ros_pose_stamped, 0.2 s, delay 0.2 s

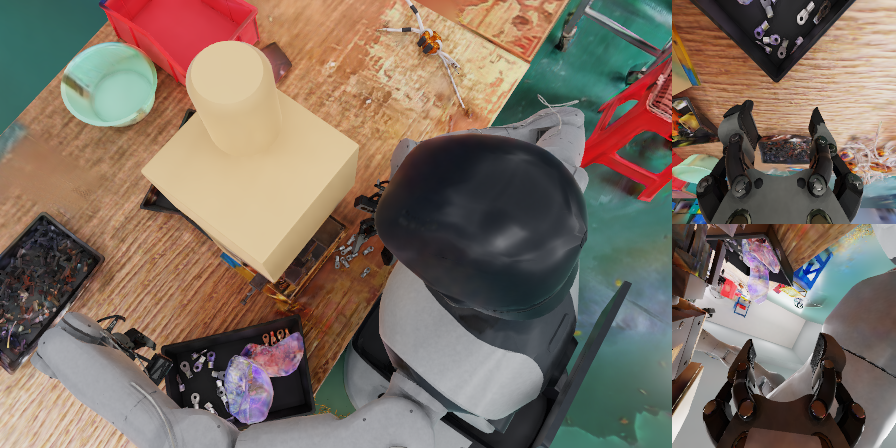R 196 -33 247, -8 87 -49, -84 -32 -43, 80. L 503 445 238, -12 1 -99, -7 100 2, 68. Camera 137 193 1350, 15 -22 -97, -83 -56 0
right_pose: {position: {x: 0.1962, y: -0.0333, z: 0.2472}, orientation: {x: -0.767, y: 0.397, z: 0.273, w: 0.424}}
right_gripper: {position: 0.0799}
left_pose: {position: {x: 0.5032, y: 0.4448, z: 0.2382}, orientation: {x: 0.035, y: -0.998, z: -0.008, w: 0.059}}
left_gripper: {position: 0.0680}

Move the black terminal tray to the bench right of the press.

right_pose: {position: {x: 0.1760, y: 0.0220, z: 0.2364}, orientation: {x: -0.781, y: 0.401, z: 0.267, w: 0.397}}
right_gripper: {position: 0.0645}
left_pose: {position: {x: 0.5036, y: 0.4529, z: 0.2246}, orientation: {x: -0.054, y: -0.993, z: -0.064, w: 0.080}}
left_gripper: {position: 0.0587}
